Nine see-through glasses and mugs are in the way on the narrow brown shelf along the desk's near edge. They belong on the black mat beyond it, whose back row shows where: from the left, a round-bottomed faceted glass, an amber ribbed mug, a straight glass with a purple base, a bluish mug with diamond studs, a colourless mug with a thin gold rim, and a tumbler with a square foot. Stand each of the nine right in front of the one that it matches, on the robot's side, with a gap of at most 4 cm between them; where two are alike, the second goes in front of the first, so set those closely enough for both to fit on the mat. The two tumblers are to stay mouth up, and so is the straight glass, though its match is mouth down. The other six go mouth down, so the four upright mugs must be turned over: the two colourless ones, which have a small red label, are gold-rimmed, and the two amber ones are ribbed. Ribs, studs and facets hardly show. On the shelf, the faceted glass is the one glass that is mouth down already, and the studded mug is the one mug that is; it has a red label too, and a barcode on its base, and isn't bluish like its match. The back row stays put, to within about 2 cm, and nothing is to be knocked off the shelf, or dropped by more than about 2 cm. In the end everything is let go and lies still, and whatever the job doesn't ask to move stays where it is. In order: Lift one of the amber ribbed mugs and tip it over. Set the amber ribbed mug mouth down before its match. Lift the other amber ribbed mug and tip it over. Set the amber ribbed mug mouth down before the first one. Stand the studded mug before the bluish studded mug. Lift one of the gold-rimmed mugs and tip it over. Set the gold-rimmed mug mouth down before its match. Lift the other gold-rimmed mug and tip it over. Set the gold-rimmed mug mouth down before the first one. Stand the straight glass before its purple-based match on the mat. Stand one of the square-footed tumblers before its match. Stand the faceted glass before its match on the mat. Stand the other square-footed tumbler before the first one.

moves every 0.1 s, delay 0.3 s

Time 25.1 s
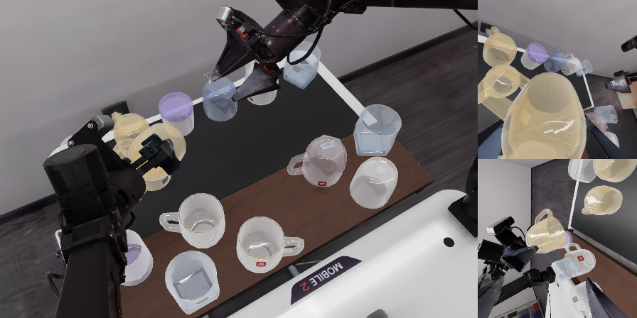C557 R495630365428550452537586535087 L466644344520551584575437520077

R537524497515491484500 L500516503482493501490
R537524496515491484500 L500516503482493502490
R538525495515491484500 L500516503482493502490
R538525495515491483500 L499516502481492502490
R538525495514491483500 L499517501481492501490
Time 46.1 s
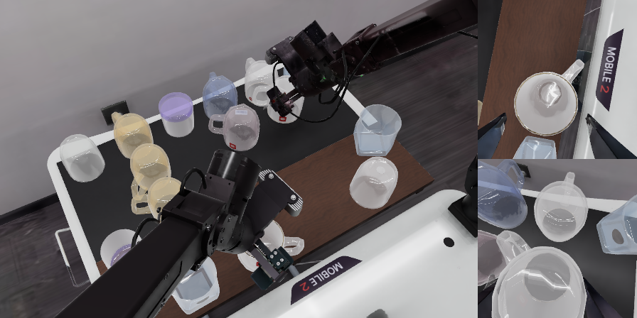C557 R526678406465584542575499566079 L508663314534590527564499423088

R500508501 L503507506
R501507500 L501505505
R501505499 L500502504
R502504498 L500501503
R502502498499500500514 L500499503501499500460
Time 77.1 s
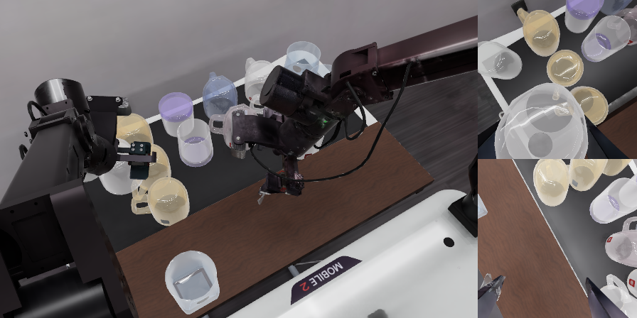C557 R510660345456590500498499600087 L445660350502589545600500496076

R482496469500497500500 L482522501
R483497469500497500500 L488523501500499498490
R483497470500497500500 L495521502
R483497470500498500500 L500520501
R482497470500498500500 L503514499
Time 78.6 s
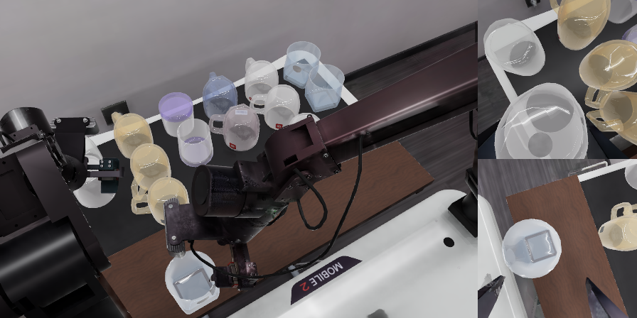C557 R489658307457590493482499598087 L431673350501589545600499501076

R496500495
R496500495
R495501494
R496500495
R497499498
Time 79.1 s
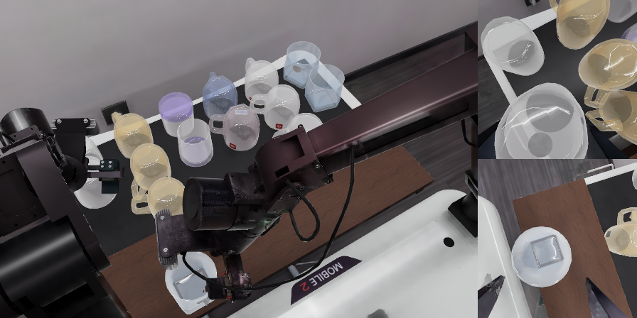C557 R487658304457590493481499598087 L431674350501590545600498501076

R498498500
R499499500
hold
hold
hold
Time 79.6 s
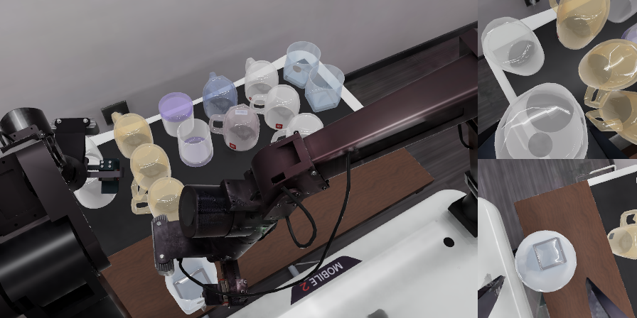C557 R486659302458590493481499598087 L431673350501590545600498501076

hold
hold
hold
hold
hold
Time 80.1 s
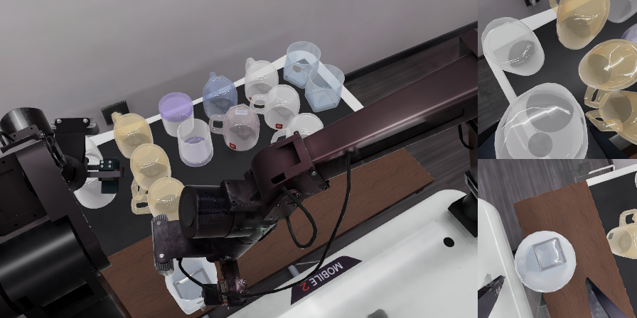C557 R486659302457590493482499598087 L431673350501590545600498501076

R496508499 L499514502499500501490
R492517497500500502500 L497528504497500503490
R490526497 L495531504498500503490
R490529498 L495527503
R492523499 L495518503
R493517500 L495513502
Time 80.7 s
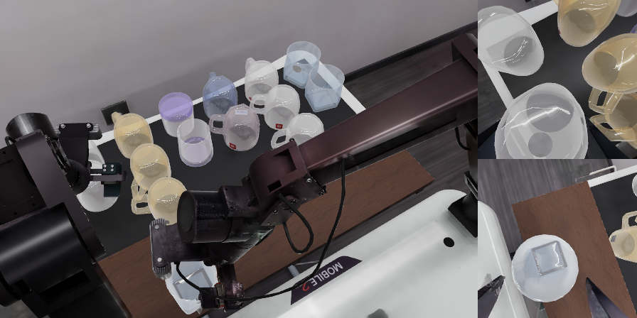C557 R484663301456590493482499598087 L431680351501590543600498501076

R495510500 L496508501
R497506500 L498506500
R498503501 L499503499
R499503501 L499503498
R500502501500499499460 L499502498499499501514
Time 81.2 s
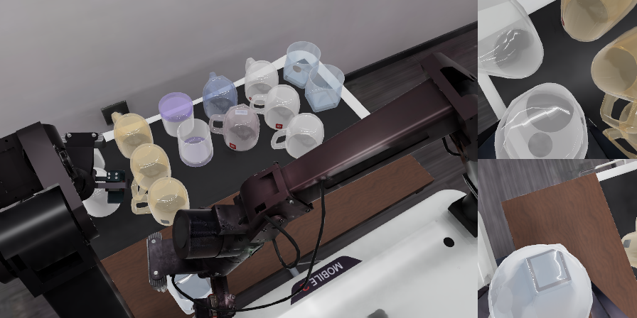C557 R482671301455589493482499598087 L430687352500590543600499501076

R500501501500499499460 L499501498499499501513
R506488503500500499460 L499488498499500501511
R513475504500500499460 L500475497
R520461507500500500460 L501463496
R519450507 L502459494
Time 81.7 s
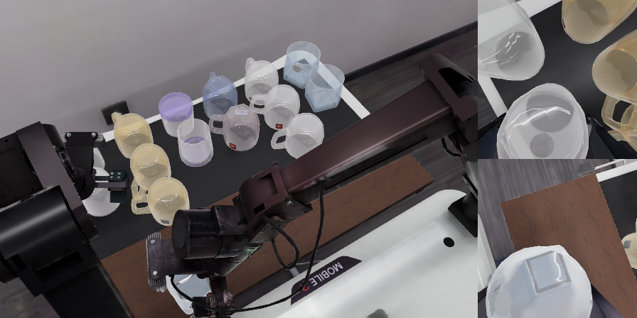C557 R482672301456589493482499598082 L429686352500590544600500501087

R520461515499502503490 L504464490497499500500
R522477523499505502490 L505470487497499500500
R522487528499508501490 L505479486496499500500
R520487529499510501490 L504483488497500500500
R518486528500511503490 L502492491497500500500
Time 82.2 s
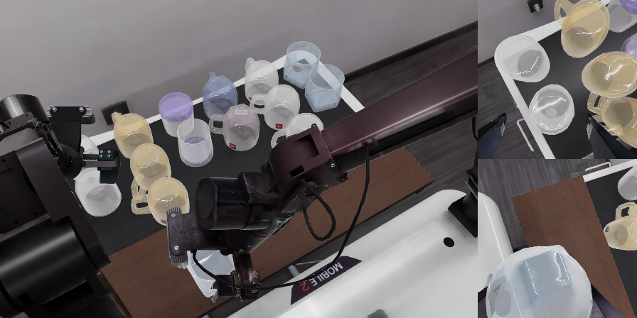C557 R492657306456590494484499599082 L429668353499589545600501501088

R519488529500512503490 L502499494
R519490530500512502490 L501503495
R518490530499512503490 L500502496
R519491530500511503490 L500502496
R519491530500511503490 L500503496
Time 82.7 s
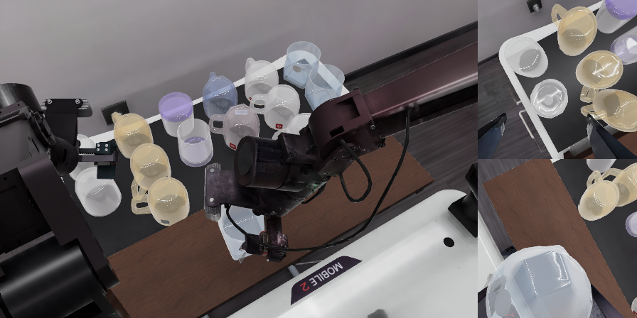C557 R503655320457590501500499600082 L430662350500590544600500500088

R518491530500511503490 L500502497
R518492530500511502490 L499502497
R519494530500511502490 L500501498
R520494530500511502490
R520494531500512502490
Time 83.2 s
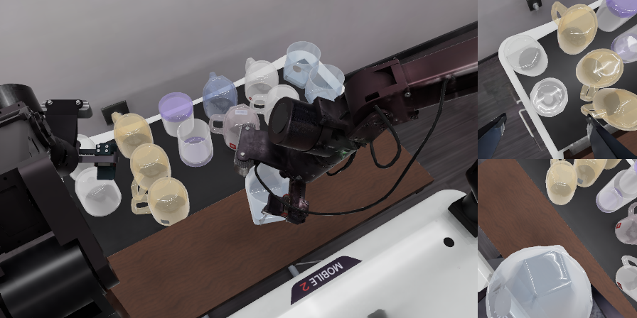C557 R514652334457590508517499598082 L430662350499590543600500501088

R520495531501511502490
R520496531501511501490
R520497531501511501490
R520497531501511502490
R521498531500511502490
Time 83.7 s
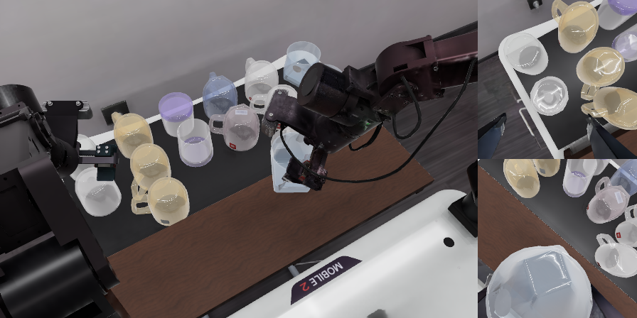C557 R525652348459590516535500594082 L430662349499590543600501501088

R519498530500510502490
R519498529500509501490
R520499529501509501490
R519500529501509502490
R519501529501509502490
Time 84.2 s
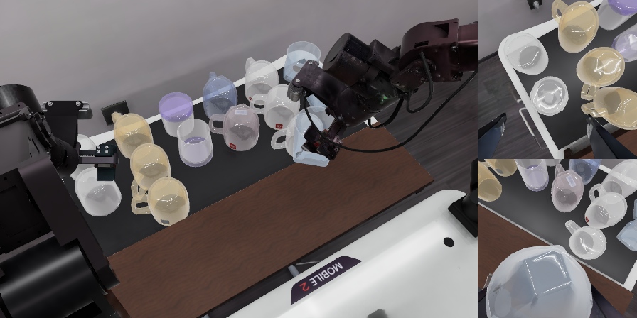C557 R536652363463590523553500585082 L430662349499590543600501501088

R517501531501509502490
R516501530501509502490
R517503530501509503490
R517505530501509503490
R516505530501509502490
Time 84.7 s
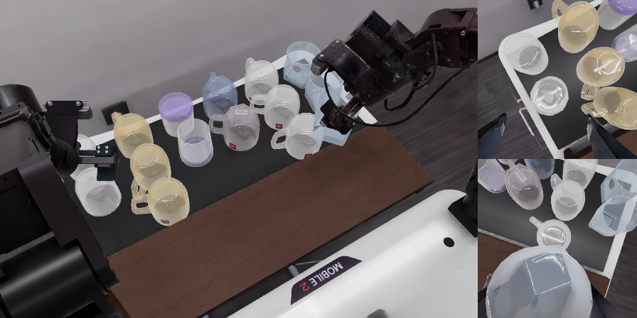C557 R547654377469590530567499574082 L430662349499590543600501501088

R515508530501509502490
R515512528501509502490
R513512526502508502490
R506506517502504502490
R502506514502503503490
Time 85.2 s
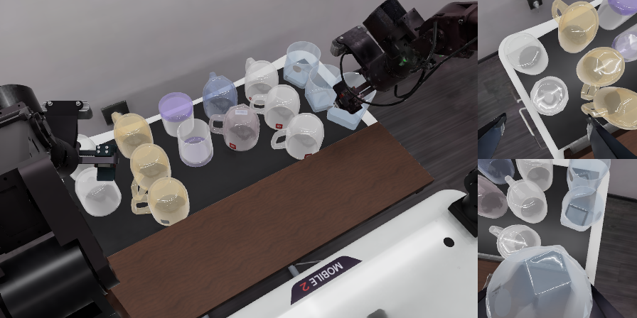C557 R557659390474590534579500561082 L430662349499590543600501501088

R501509512501502503490
R502510512501503502490
R501507511502502502490
R500505510502502502490
R499503509502502502490
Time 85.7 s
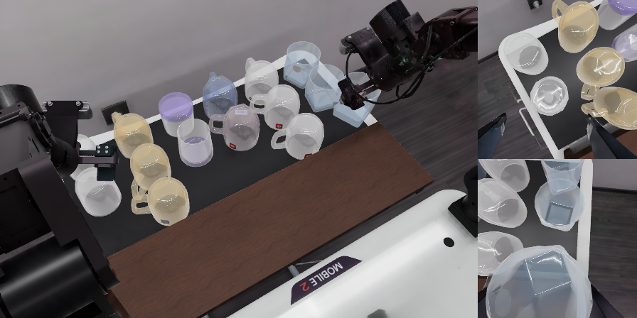C557 R562665396477590536585500553082 L430662349499590543600501501088

R498503507
R498503506
R498504505
R497504505
R497501504
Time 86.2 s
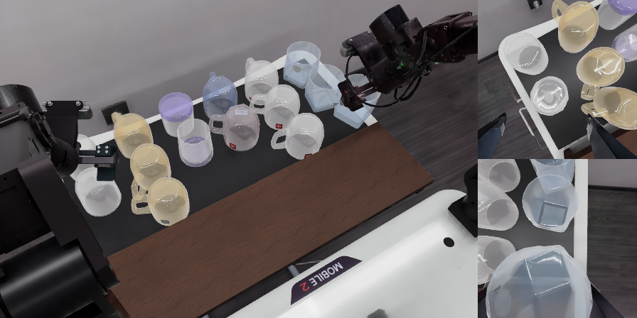C557 R563669399478590537586500551082 L430662349499590543600501501088

R497498504
R497497504
R496497504
R496497504
R497497504
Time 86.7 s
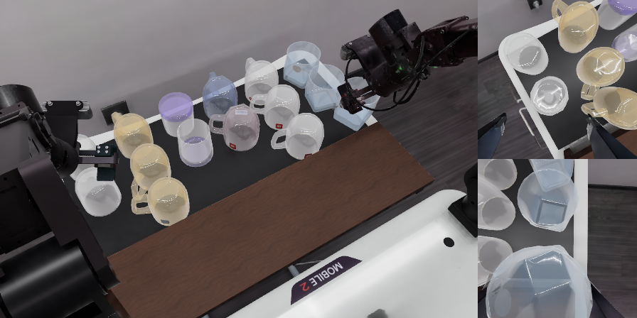C557 R564671399478590537587500550082 L430662349499590543600501501088

R497497503
R498498502
R498498501
R499498501
hold
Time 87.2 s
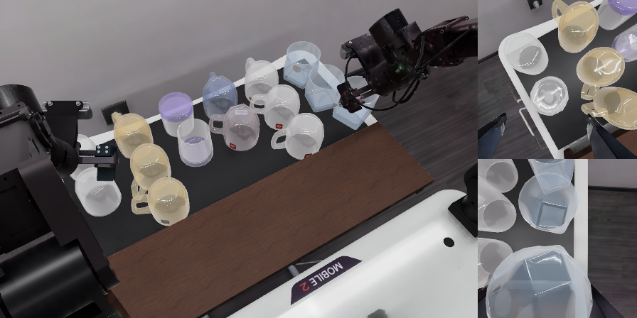C557 R563671399477590538586501550082 L430662349499590543600501501088

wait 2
R499512502
R499524503501500499490
R499530503
R500527503
R499519504
R500514503
R501509501
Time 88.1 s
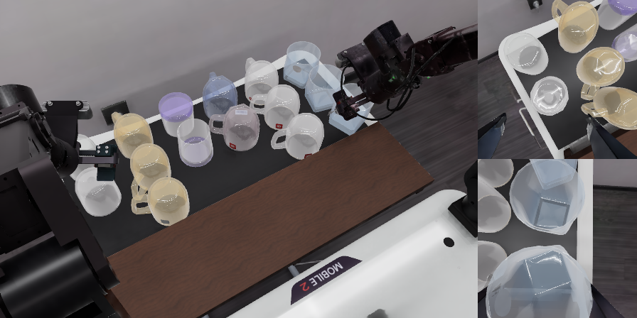C557 R562679400477590538586501551082 L430662349499590543600501501088

R502507499
R503505499
R503504498
R503502498499501499514
R503501498499501499507
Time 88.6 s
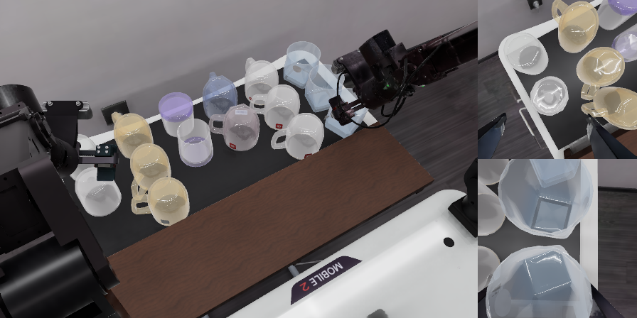C557 R561683402476589539586501551082 L430662349499590543600501501088

R503489498499501499506
R504480496
R506472493498500497500
R508470490496501496500
R510474488496501496500
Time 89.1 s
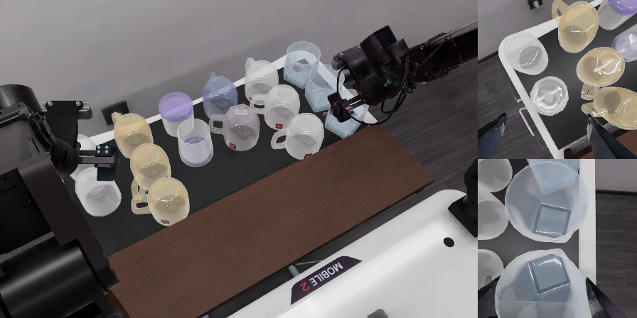C557 R561679403475588541586501551087 L430662349499590543600501501088

R511479485496501497500
R511486485496501497500
R509489488496501497500
R507498491496501497500
R506504492496501497500
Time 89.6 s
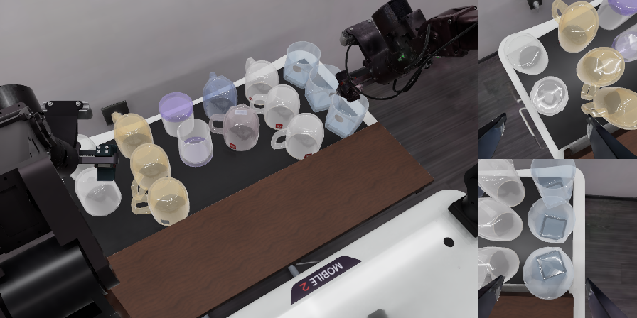C557 R561663402474587542586501551087 L430662349499590543600501501088

R505507493497501497500
R505506494497501498500
R505506495497501498500
R505506495497501498500
R504505496
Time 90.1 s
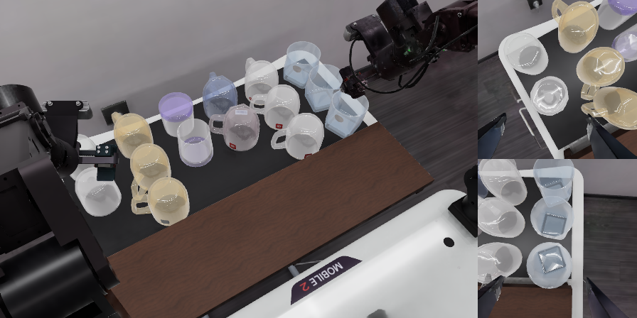C557 R562660400475588541586501551087 L430662349499590543600501501088

R503504497
R502503498
R501502499
hold
hold
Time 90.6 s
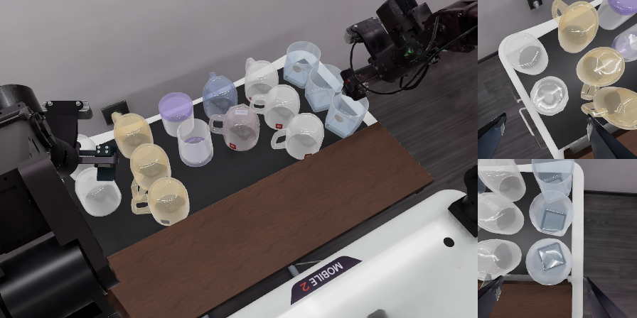C557 R563661399476589539586501551087 L430662349499590543600501501088

hold
hold
hold
hold
hold
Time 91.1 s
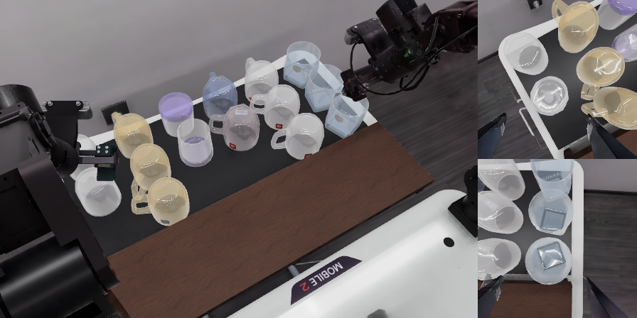C557 R563661399477589539586501551087 L430662349499590543600501501088

hold
hold
hold
hold
hold
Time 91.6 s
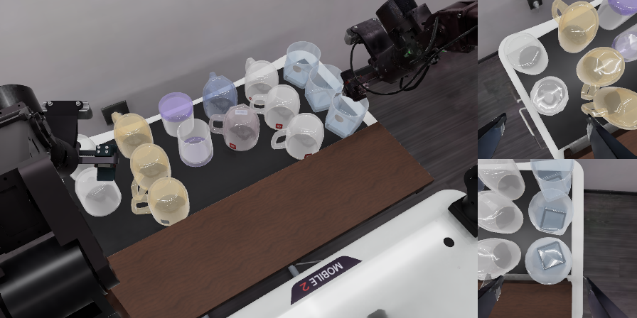C557 R563662399477589539586501551087 L430662349499590543600501501088

hold
hold
hold
hold
hold
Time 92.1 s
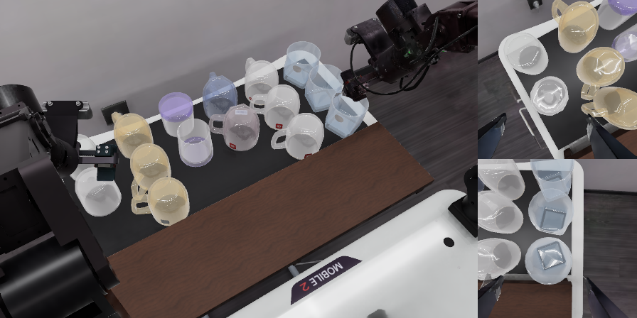C557 R563662399477589539586501551087 L430662349499590543600501501088

done
